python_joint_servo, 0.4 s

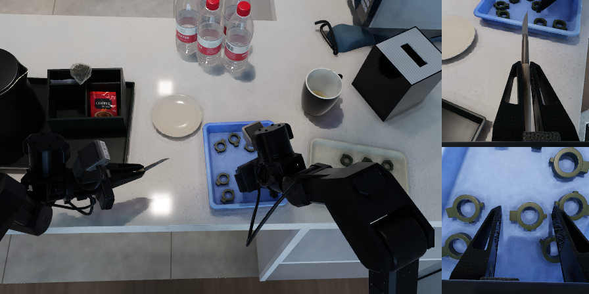R joints 24 122 -62 -8 -1 -1, 417 -138 26, 52 25 -81, 43 -90 0, 46. L joints -14 122 -41 -54 -51 23, 379 95 91, 33 -89 -31, -94 -34 0, 9. Camera 11 6 885, 47 -9 -88, -4 -100 8
right.servo_j([0.411, 2.131, -1.080, -0.145, -0.013, -0.022])
right.gripper.move(0.046)
left.servo_j([-0.252, 2.128, -0.719, -0.949, -0.897, 0.408])
left.gripper.move(0.009)

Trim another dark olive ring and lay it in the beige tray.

right.servo_j([0.414, 2.152, -1.062, -0.175, -0.019, -0.014])
left.gripper.move(0.000)
